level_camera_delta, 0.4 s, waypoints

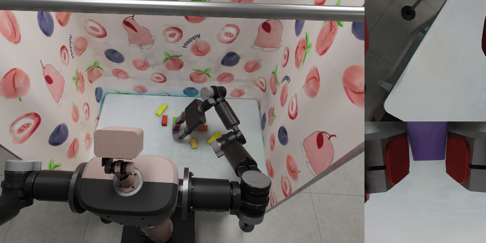R -45 1209 673, -54 84 -6, 9 -1 -100, 28. L -626 869 508, 8 82 57, 83 -38 42, 105. Camera 1231, 0 85 53, 100 0 0

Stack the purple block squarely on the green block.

R499451509501508501499 L500500500500500500501
